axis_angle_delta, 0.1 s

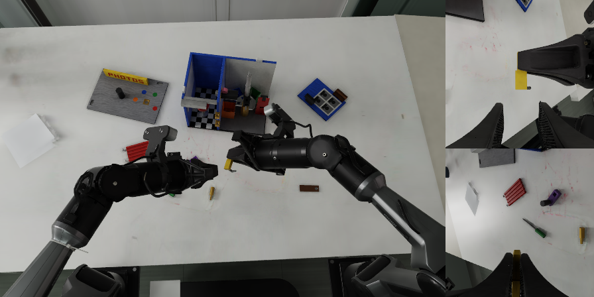R 260 -2 221, 23 71 -66, -24 -62 -75, 6. L 216 60 256, 27 -71 -65, -22 -71 67, 30. Camera 4 38 957, 35 -2 -94, -3 -100 1

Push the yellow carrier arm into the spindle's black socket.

right position: 0.0 0.0 0.0; gripper: 0.0
left position: 0.0 0.0 0.0; rotation: -0.17 0.16 -0.97 0.2; gripper: 3.0
